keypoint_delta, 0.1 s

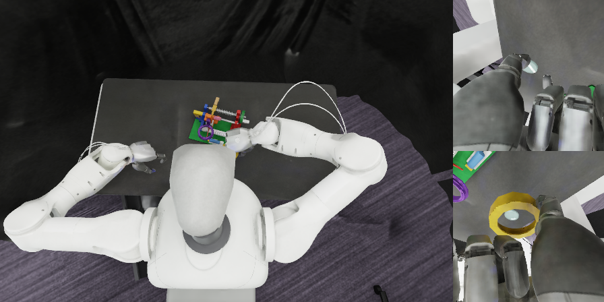R 30 1056 327, -20 97 11, 98 20 -1, 72, tips -49 -59 201, -46 -144 198, -17 -77 100, 3 -78 93, 23 -84 83. L -282 1144 289, 17 97 -15, 63 1 77, 36, tips -47 72 199, -44 117 199, -20 75 101, 1 77 96, 18 80 85. Camera 1240, 1 95 30, 100 -1 0

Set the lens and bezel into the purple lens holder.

R500500500543509499457492500t500501500i500501500 L513506498525501529476500469t494487502i493517502r500500500l500500500
